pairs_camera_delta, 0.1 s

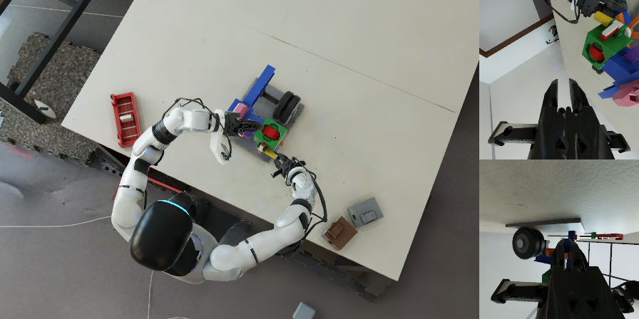R 117 -8 1385, -44 -54 72, -84 53 -12, 12. L 49 -91 1171, 91 3 42, -40 -18 90, 20. Camera 1398, 0 -23 -97

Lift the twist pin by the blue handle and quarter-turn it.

R: position x=+1 y=-1 z=-1 rotation rx=-0.1 ry=+0.1 rz=+0.4 grip=+13 | L: grip=+1
